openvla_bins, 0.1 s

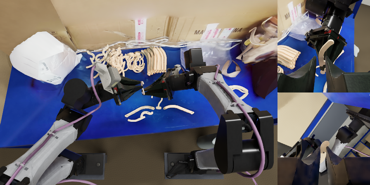R 26 -6 684, -91 12 40, 28 89 36, 10. L -2 -26 628, 93 -35 11, 36 85 -39, 16. Camera 811, 0 -28 -96

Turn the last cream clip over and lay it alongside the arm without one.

128 128 128 128 128 128 0 128 128 128 128 128 128 93
